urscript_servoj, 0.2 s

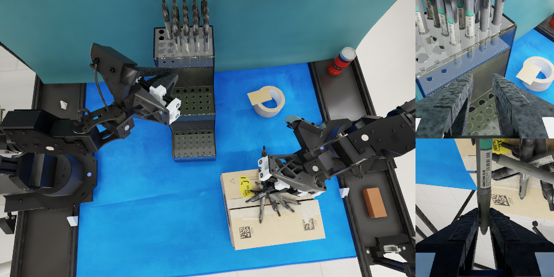R joints 20 -20 27 -2 52 126, -120 -130 230, -18 48 -86, -30 -86 -41, 8. L joints -4 -17 23 71 51 -86, 128 67 361, 70 -64 -32, -66 -75 5, 16. Camera -146 18 779, 29 -3 -96, -11 -99 0
servoj([0.3570, -0.3562, 0.4629, -0.0270, 0.9155, 2.1931]) # right
rq_move(221) # right
servoj([-0.0629, -0.2946, 0.3999, 1.2365, 0.8851, -1.4978]) # left
rq_move(180) # left

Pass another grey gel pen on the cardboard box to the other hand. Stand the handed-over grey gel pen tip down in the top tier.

servoj([0.3109, -0.3759, 0.4383, -0.0319, 0.8793, 1.9799]) # right
rq_move(255) # right
servoj([-0.1187, -0.2623, 0.3789, 1.2863, 0.9389, -1.5594]) # left
